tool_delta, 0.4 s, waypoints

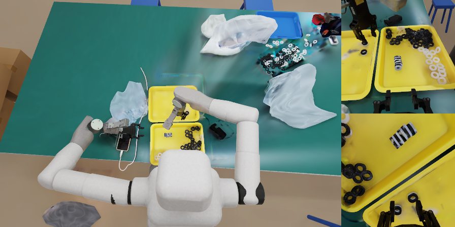R 43 1138 415, -2 100 -2, -82 0 57, 40. L -183 1112 308, 87 50 2, 3 0 -100, 39. Camera 1226, -1 93 36, 100 1 0

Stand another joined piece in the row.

R478518508492455455499 L500500500500500500501
